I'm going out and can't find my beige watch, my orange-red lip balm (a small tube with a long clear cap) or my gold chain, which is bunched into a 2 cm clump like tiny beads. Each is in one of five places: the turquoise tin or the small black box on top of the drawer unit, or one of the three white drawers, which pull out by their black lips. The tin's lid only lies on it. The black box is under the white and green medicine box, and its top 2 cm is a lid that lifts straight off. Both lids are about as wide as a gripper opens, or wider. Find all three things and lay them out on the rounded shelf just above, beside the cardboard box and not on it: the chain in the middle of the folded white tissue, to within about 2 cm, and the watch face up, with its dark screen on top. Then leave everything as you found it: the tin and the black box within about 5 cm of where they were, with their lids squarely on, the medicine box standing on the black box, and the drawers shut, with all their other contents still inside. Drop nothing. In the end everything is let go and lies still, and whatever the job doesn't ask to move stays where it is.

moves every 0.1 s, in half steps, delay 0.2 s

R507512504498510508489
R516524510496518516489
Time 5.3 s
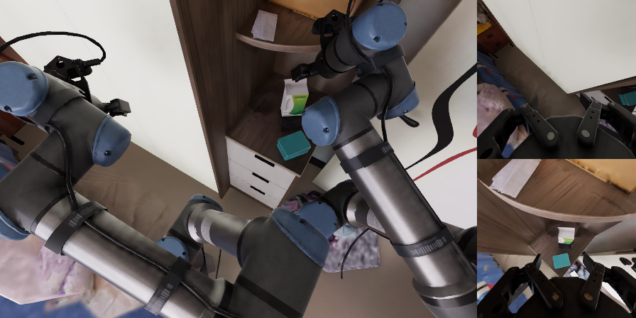C565 R550641380490587548598500521088 L408641346489588546596498526087

R528544519491536529489
R536556523489544536500
R546572530487556544500
R550578531486558548500
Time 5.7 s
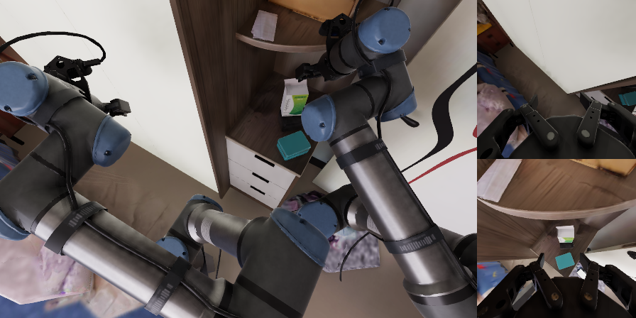C565 R552645382488587547599508511077 L408641346489588546596498526087

R553584535483562552500
R551584535482562551500
R552588541478562550500
R551590543476560550500
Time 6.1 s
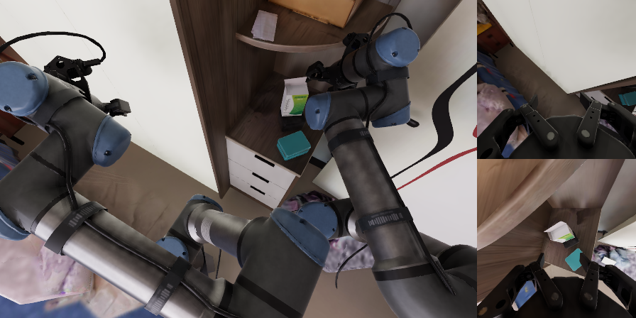C565 R562660388477586545586540469077 L408641346489588546596498526087

R549596551468558546500
R547598554463558544500
R540604565455556541500
R535606570451554540500
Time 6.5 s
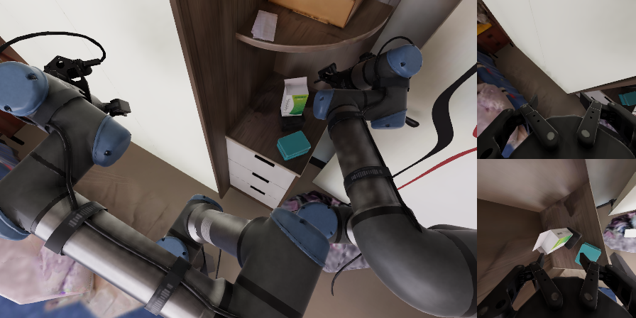C565 R571677396467585541553552433077 L408641346489588546596498526087

R515612574446540534500
R504614571442530535500
R487592554448514535500
R483570537454506536500
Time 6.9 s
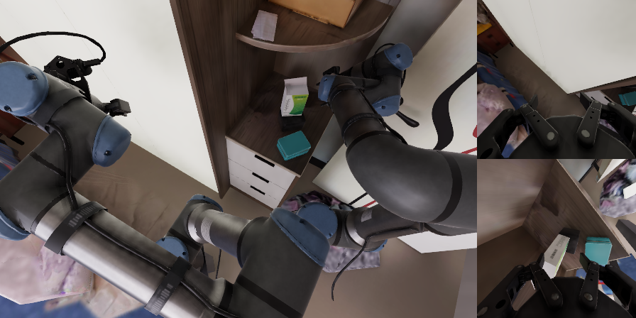C565 R576697409457587525517535408077 L408641346489588546596498526087

R477540517463496534500
R479528511467494533500
R481514504475492529500
R481510502479492526500
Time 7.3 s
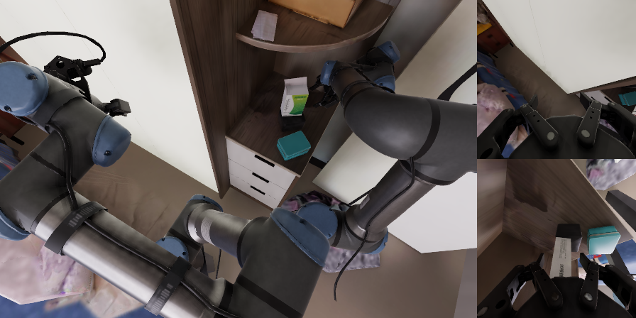C565 R572709415439579502510510401077 L408641346489588546596498526087

R488504499488494516500
R496502501494498507500
hold
hold
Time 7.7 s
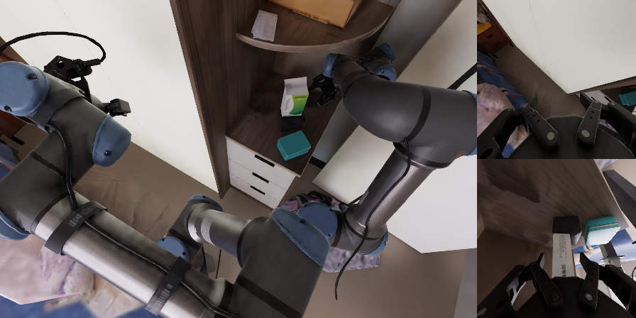C565 R569711415429569490513500401077 L408641346489588546596498526087

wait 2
R482500496
R465500492
R455500489
R463498493
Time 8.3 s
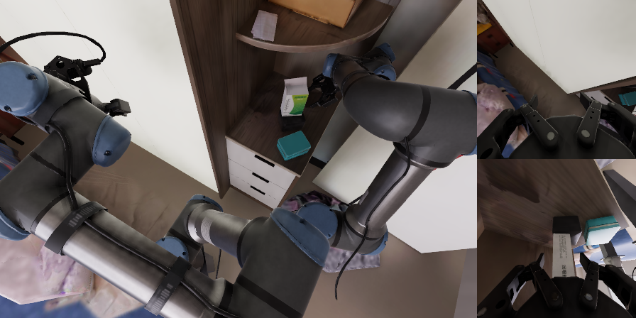C565 R569711415429569490513499401077 L408641346489588546596498526087

R478498497502500500460
R490498498502500500460
R498500500502500500460
R499500498500500500460
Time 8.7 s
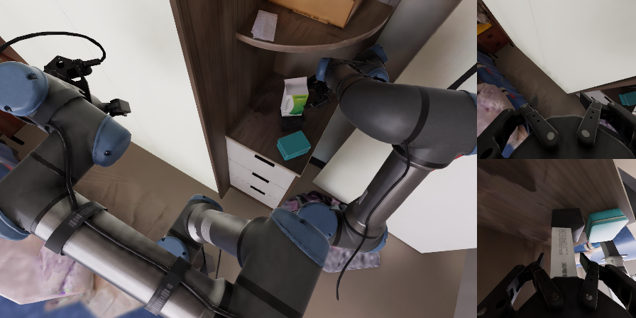C565 R563711413429569490513500401076 L408641346489588546596498526087

R499500498500500500460
R499500498500500500460
R500500498500500500460
hold
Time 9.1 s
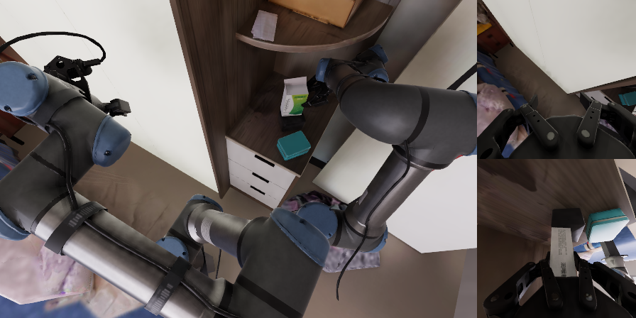C565 R562711413429569491513500401050 L408641346489588546596498526087

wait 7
R496486507
R493472513500504500490
R481474545500514500490
R471486569500524500490
R456496607500534500490
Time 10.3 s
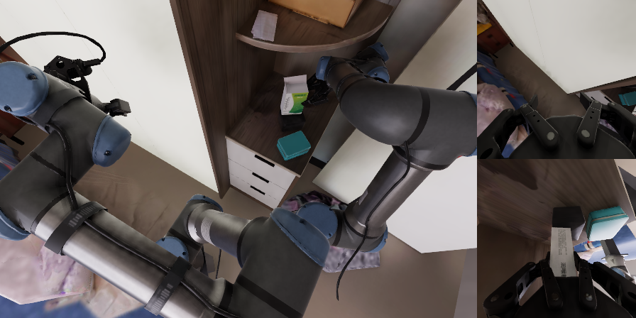C565 R562708415429570492511500401050 L408641346489588546596498526087

R450498622500540500490
R446502631500542500490
R449504626500542500490
R461528595500530500490
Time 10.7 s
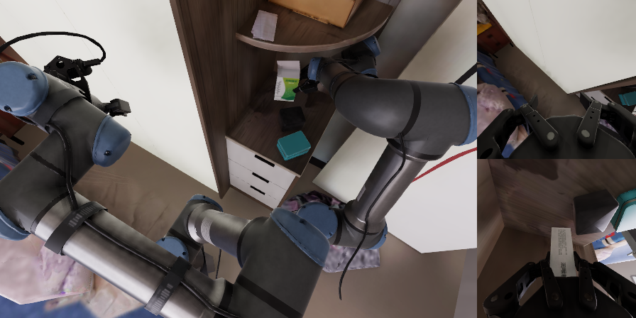C565 R554707433429570507490500401050 L408641346489588546596498526087

R471548567500522502490
R486572532500510500490
R492578515
R498570501
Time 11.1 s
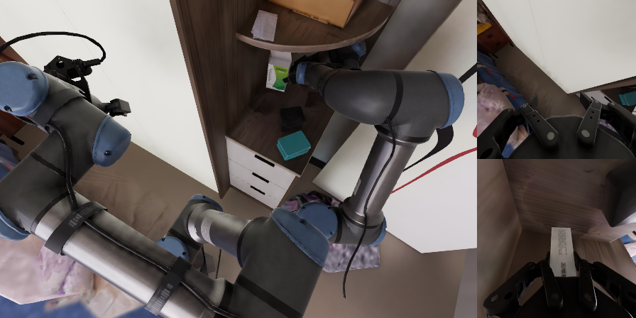C565 R548713449431570520472500404050 L408641346489588546596498526087

R498554500
R498534501
R498526500
R498514501500500502519
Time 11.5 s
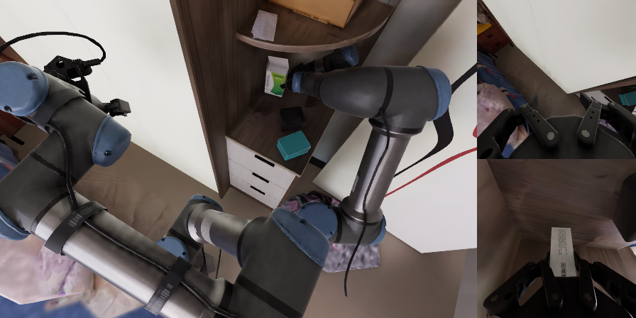C565 R548724450432570521470500405050 L408641346489588546596498526087

R498506500500500502519
R498502500500500502519
R500500502500500500514
hold
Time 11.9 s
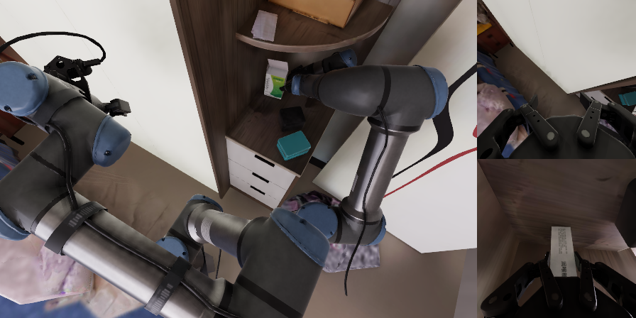C565 R547726450431569521470500405060 L408642346489588546596498526087

hold
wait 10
R520500493
R541500485
R553496468493504496520
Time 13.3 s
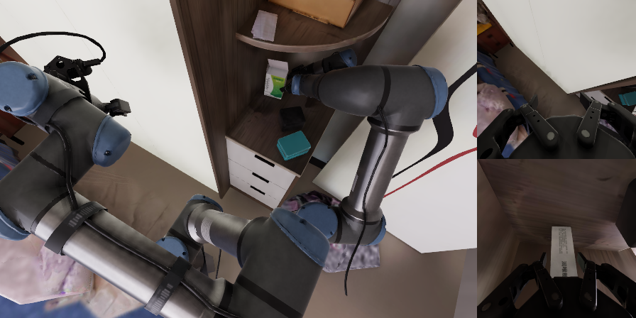C565 R547726450431569521470500405068 L408642346489588546596498526087

R550494454485508492520
R534490428478508480519
R520488410476504474507
R492486387482488457500
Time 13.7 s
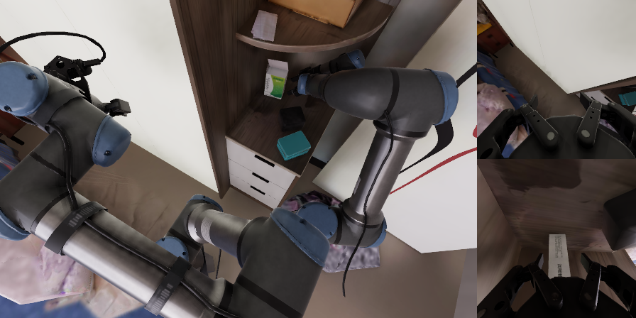C565 R556726444434573519468495406084 L408642346489588546596498526087

R479490376491476444500
R469494381503460435500
R473496397512456435500
R479498425516456442500
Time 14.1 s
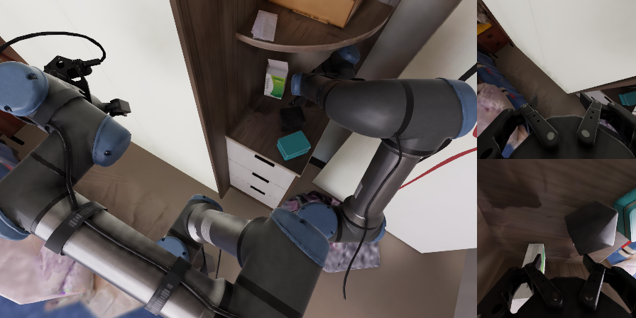C565 R555724424456590507474494404088 L408642346489588546596498526087

R483498440519460447500
R489498462516470459500
R493498470512476468500
R497500485506488485500
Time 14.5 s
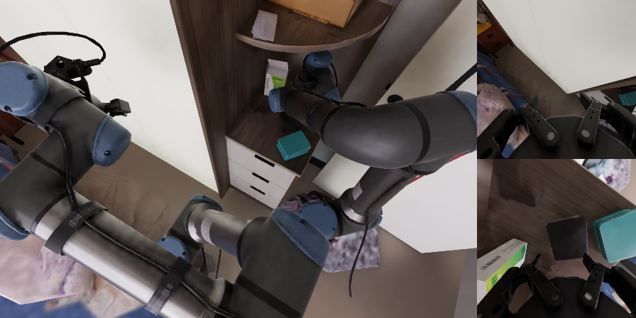C565 R551724411489599509500509400088 L408642346489588546596498526087

R500500492501494494500
hold
hold
hold
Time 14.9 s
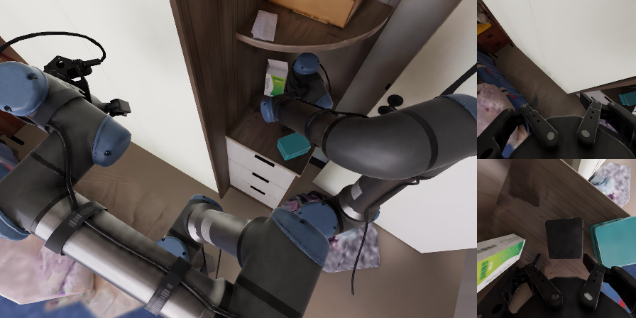C565 R550724408499599512509512401088 L408642346489588546596498526087

hold
R519508498500496500500
R538514497500492500500
R545522494500492500500
R539524493500492500500
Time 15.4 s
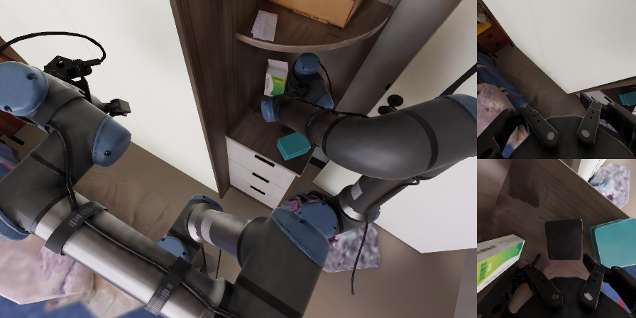C565 R552724408498599512511512401088 L408642346489588546596498526087

R522526495
R511526498
R501520502
R501512504
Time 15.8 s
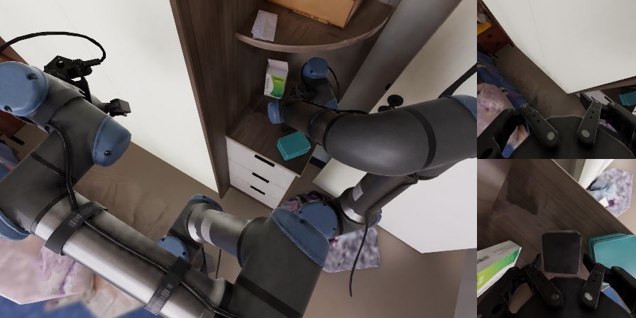C565 R558728407498599512515512402088 L408642346489588546596498526087

R501506504496500499500
R499504506494500499500
R499504504490500498500
R500506502488500497500
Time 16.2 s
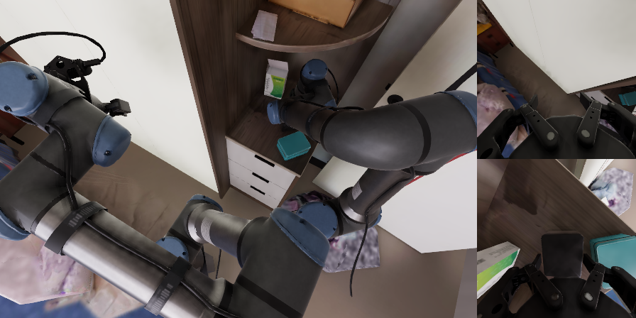C565 R558730408498599512515512402088 L408642346489588546596498526087

R500504502486500499500
R500506500484500498500
R500502500490500500491
R500502500496500499491
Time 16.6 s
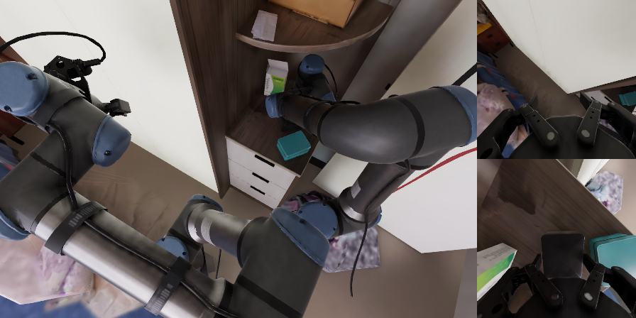C565 R558731408500600505515505401088 L408642346489588546596498526087

R500500500500500500492
R500500500500500500495
R500502498500500500495
R500500500500500500495
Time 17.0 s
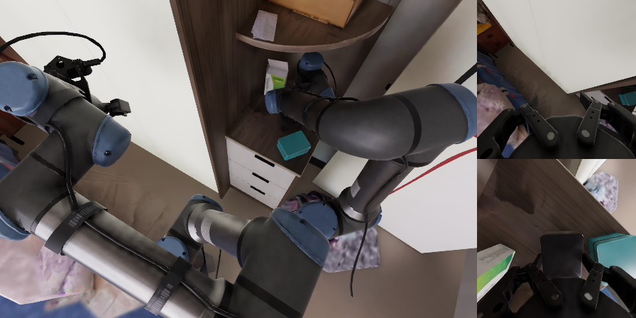C565 R558731409500600500515500401085 L408642346489588546596498526087

hold
hold
hold
hold
hold
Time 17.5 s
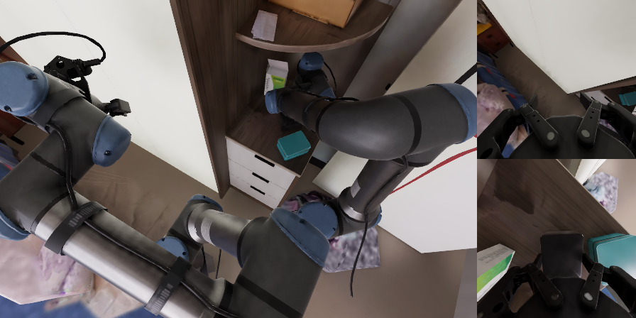C565 R558731409500600500515500401085 L408642346489588546596498526087

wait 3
R498480500
R496458499
R468456494
R441470488
R404488479
R389492473
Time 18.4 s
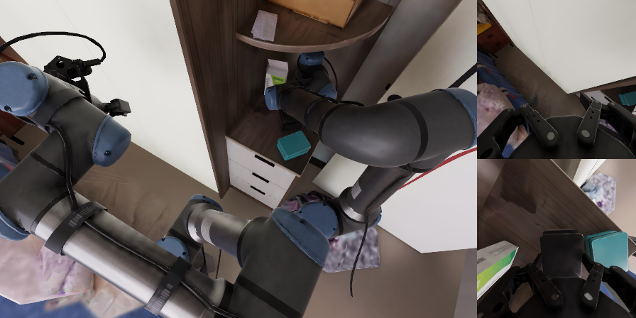C565 R555725408500600500515500401085 L408642346489588546596498526087

R398498478
R420498483
R461500491
R483500494
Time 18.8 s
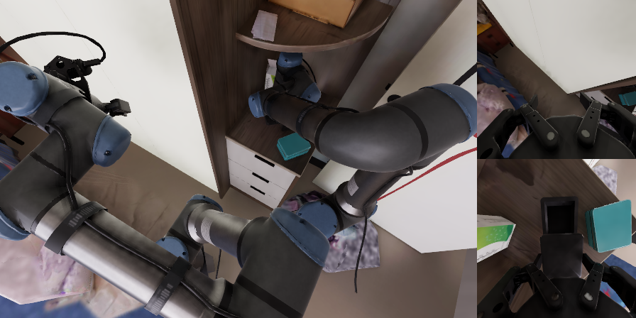C565 R538724405500600500515500401085 L408642346489588546596498526087

hold
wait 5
R524500504
R547498509
R586498517
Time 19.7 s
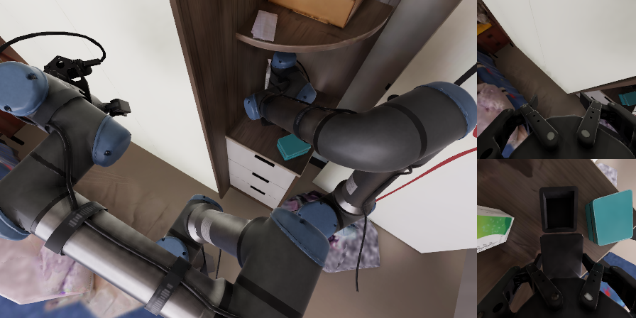C565 R533724404500600500515500401085 L408642346489588546596498526087

R605496523
R605498523
R588502521
R551518512
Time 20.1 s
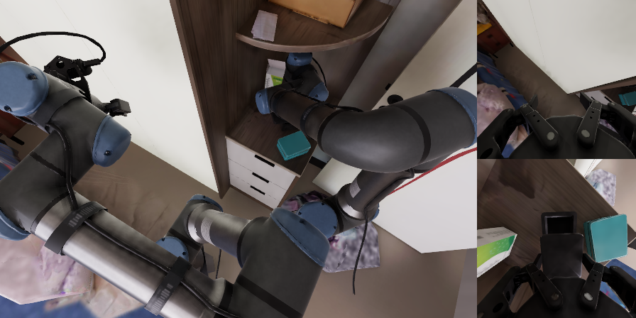C565 R546724406500600500515500401085 L408642346489588546596498526087

R525532508
R503534503
R502526500
R500518500
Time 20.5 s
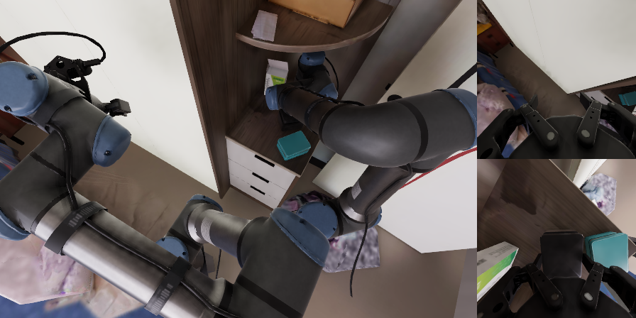C565 R557726408500600500515500401085 L408642346489588546596498526087

R500518500
R500512500500498500514
R500506500
hold
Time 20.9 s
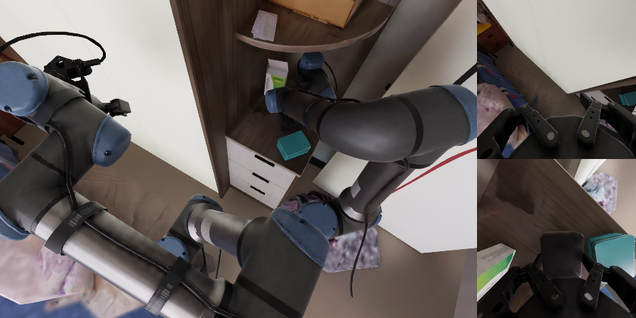C565 R558730408500600500515500401085 L408642346489588546596498526087

hold
hold
hold
hold
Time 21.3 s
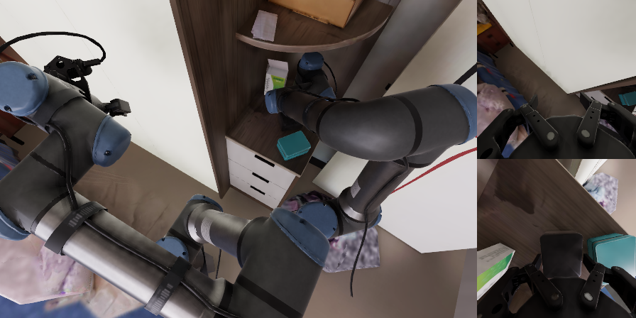C565 R558731408500600500516500401088 L408642346489588546596498526087

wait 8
R500478500 L518514502500500502472
R500456500500502502500 L536526505500498502472
R495448486490504514460 L569550511499498504473
R492458475483508527460 L585562512499498504488
